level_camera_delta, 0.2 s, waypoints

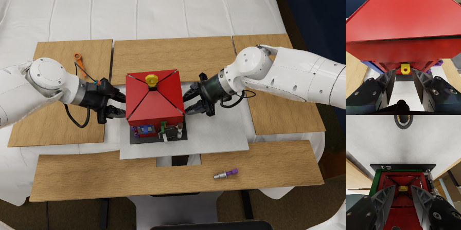R 38 625 345, -70 71 -6, 9 0 -100, 36. L -148 625 330, 70 71 7, 9 1 -100, 36. Camera 735, 0 90 44, 100 0 0

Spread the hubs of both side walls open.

R495502499500500501499 L504503499500500500501
